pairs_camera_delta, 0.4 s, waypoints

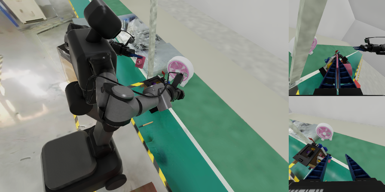R 198 -30 1078, 44 -14 88, 82 45 -34, 55. L -24 -279 1319, 91 34 -23, -31 20 -93, 4. Camera 1081, 1 -69 -73

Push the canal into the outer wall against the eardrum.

R: position x=+0 y=+0 z=+0 rotation rx=+0.1 ry=+0.1 rz=+0.0 grip=-1 | L: position x=+102 y=+55 z=-102 rotation rx=-5.9 ry=+2.6 rz=-1.2 grip=-4
